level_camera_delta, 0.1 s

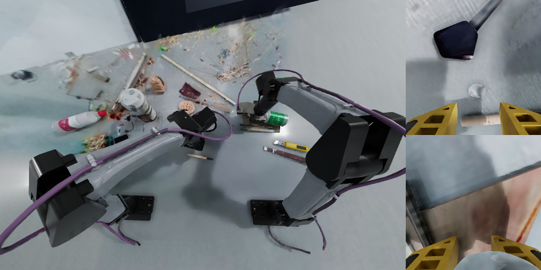R 248 554 256, 0 100 2, 19 -2 98, 27. L -51 525 113, 0 100 3, 95 0 -30, 35. Camera 571, -2 96 28, 100 2 0

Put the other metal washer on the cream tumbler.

R499487515519500496495 L498521494497499501501
